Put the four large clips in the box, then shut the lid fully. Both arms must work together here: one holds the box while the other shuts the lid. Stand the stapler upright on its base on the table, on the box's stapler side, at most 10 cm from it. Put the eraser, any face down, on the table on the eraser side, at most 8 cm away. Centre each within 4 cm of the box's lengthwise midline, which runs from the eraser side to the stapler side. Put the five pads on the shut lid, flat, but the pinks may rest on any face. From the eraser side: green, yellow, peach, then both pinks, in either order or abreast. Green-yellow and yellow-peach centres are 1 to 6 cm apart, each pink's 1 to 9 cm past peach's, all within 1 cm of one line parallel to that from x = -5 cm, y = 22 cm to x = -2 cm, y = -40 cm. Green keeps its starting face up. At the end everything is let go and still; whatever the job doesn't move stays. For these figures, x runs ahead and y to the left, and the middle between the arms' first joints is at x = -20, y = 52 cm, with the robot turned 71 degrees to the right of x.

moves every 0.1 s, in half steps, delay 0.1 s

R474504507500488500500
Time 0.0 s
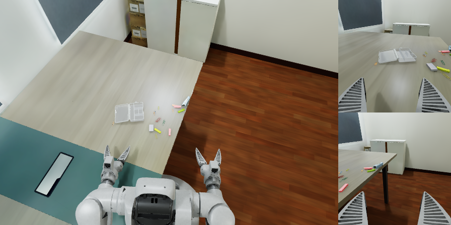C557 R559783369504533594600500496119e533738209 L428788375504536593600500496120e438737213

R448510515498476499500
R412518523496472500489
R386522530494470500490
R375520532492474499467
R376518535491480497472
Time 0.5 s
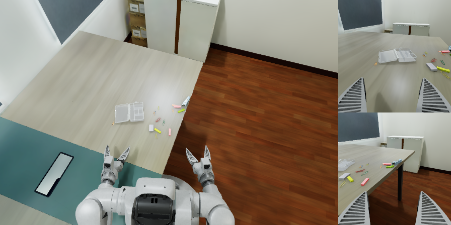C557 R536789374483538591598501518091e540748214 L428788375504536593600500496119e438737213

R380516536491486495460
R381516539491490495471
R383514540493496495460
R387514541493500495474
R393516541493502495490
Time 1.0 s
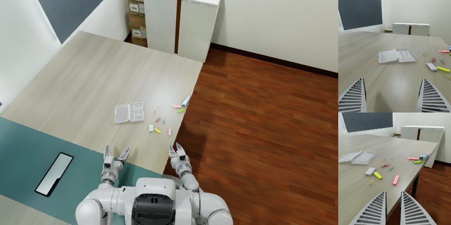C557 R503795381478548585597501525019e540765229 L428788375504536593600500496119e438737213

R403512543497506497500
R421508535498508499500
R437508526500508500500
R468504516
R490496509
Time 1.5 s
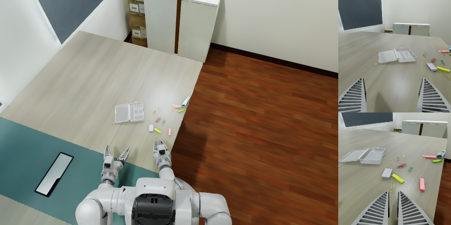C557 R485799388482550585598500521019e528772240 L428788375504536593600500496119e438737213

R502494505
R501496503
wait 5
R497506520
R491514541
R487518559
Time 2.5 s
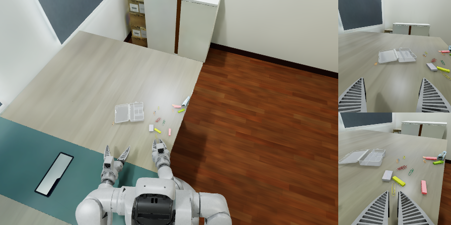C557 R485800392483550585598499520019e525773244 L428788375504536593600500496119e438737213

R484518567
R486520555
R488522538
R491518518
R496512505
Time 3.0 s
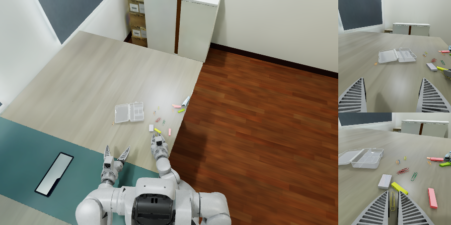C557 R482805403483549585598499520019e521776254 L428788375504536593600500496119e438737213

R497512501
R498516499
R497512497
R498508495
R497506497
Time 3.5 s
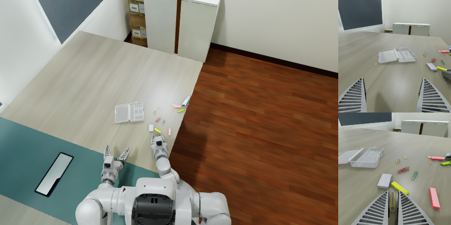C557 R482806404483549585598499520019e521776254 L428788375504536593600500496119e438737213

R497506497
R497504497
R499504497
R499504497
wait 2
R500502500497500501495
R500502500497500501495
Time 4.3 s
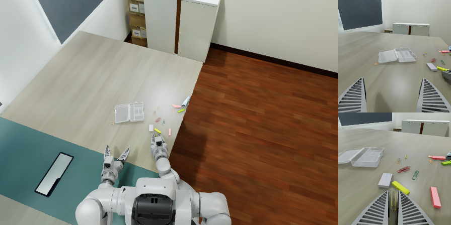C557 R482806404483549585598500520018e521776254 L428788375504536593600500496119e438737213

R500502500498500499493
R498502499500500500494
R499502497500500500495
R497502497500500500495
R498502499500500500495
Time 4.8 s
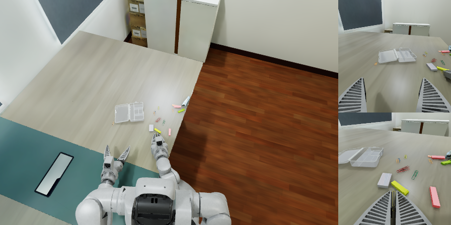C557 R482806404483549585598500519005e521776254 L428788375504536593600500496119e438737213

R498502499500498500495
R498502499500498500495
R498502499498500499495
R498502499498500499507
hold
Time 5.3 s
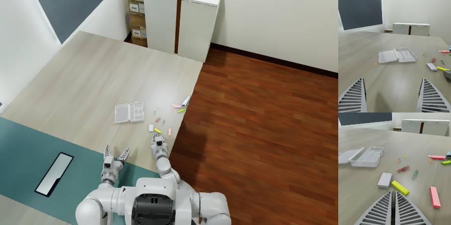C557 R482806404483550585598500520005e521776254 L428788375504536593600500496119e438737213

hold
hold
R501492498
R501482498
R483464522502484501500
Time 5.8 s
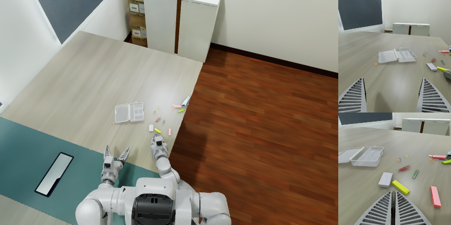C557 R481806403482551584598500521005e523778259 L428788375504536593600500496119e438737213

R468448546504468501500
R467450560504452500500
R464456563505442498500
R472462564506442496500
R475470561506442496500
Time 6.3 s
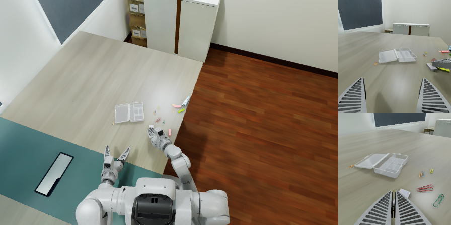C557 R469798412446551567579503561005e538783286 L428788375504536593600500496119e438737213

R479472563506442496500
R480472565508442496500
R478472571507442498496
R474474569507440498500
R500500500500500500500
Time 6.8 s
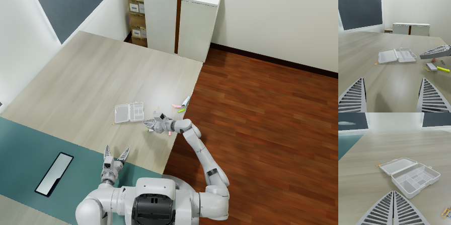C557 R459797422418550527533504594000e557776318 L428788375504536593600500496119e438737213

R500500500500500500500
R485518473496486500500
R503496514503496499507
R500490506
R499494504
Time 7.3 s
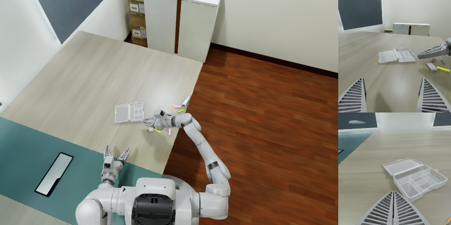C557 R459798422418551527533504594000e558773324 L428788375504536593600500496119e438737213

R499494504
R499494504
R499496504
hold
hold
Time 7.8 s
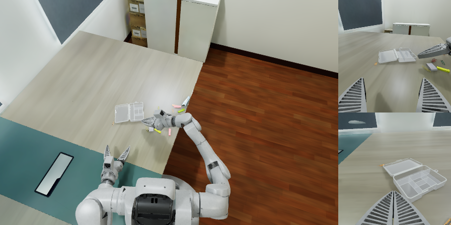C557 R458797422418551527533504594000e560771325 L428788375504536593600500496119e438737213

hold
R533500491501492498514
R568502485501486496512
R609504483503476491540
R629504475505466487540
R616502486504474489540
R591502491503486493523e569458509
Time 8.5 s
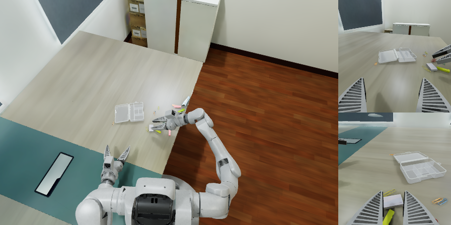C557 R481798416418556510512500599057e572766327 L428788375504536593600500496119e438737213

R549500495501494498510e549472501
R531500509
R506498502
hold
hold
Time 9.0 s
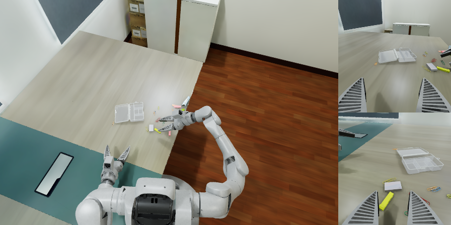C557 R487798415418557508509499600066e578762328 L428788375504536593600500496119e438737213

hold
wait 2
R480508501
R461514502
R442520502
R434520505e477496521
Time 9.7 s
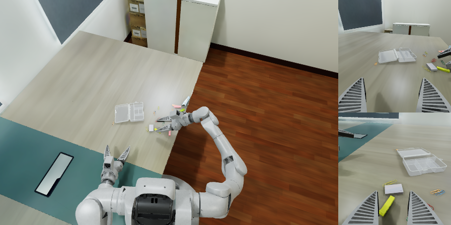C557 R480800415418557508509499600066e576763329 L428788375504536593600500496119e438737213

R447522504e485492518
R471518510
R483516506
R491514501
R499508502501498498495
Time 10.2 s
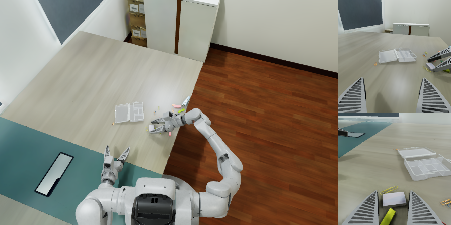C557 R473805416418556508509500600066e573763331 L428788375504536593600500496119e438737213

R498506499501498498495e502494505
R497500501500500500493
R501498503500500500493
R501498503500500500493
R501500503500500500493
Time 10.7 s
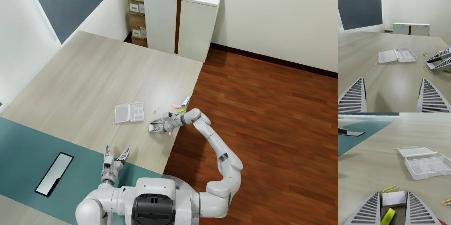C557 R472806416418557507509500600053e573763331 L428788375504536593600500496119e438737213

R500500500500500500493
R500500500500500500493
R500500500500500500493
R500500500500500500495
R500500500500500500495
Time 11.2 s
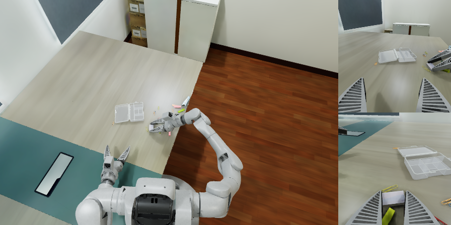C557 R473806416418557507509500600049e573763331 L428788375504536593600500496119e438737213

R500500500500500500507
hold
hold
hold
R500490500
R500480500
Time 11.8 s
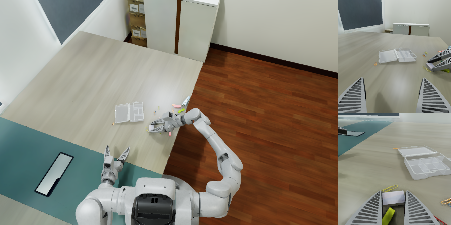C557 R472806416418557507508500600049e573763331 L428788375504536593600500496119e438737213

R471464498500514500500
R444452496500530500500
R420472479498540499500
R407494474497546501500
R418514469495532502500
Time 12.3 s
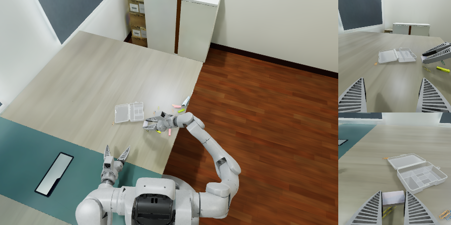C557 R459797417424557532537497593049e568768326 L428788375504536593600500496119e438737213

R435526469495518502500
R470528489497508501500
R487528489
R500528500
R501530498
